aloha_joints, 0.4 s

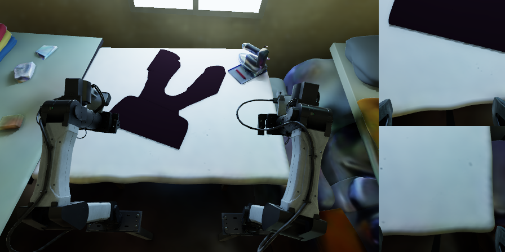R joints -14 78 98 -84 -6 -10, 275 -320 299, 45 0 -89, -3 -100 -1, 98. L joints 2 78 96 -82 2 7, 285 275 288, 43 -2 -90, -9 -100 -2, 88. Camera -107 -39 917, 52 2 -85, 2 -100 0
[0.032, 1.360, 1.670, -1.434, 0.035, 0.124, 0.89, -0.243, 1.358, 1.710, -1.471, -0.101, -0.182, 1.00]

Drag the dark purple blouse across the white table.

[-0.187, 1.466, 1.603, -1.328, -0.055, -0.065, 0.77, -0.243, 1.358, 1.710, -1.471, -0.101, -0.182, 1.00]
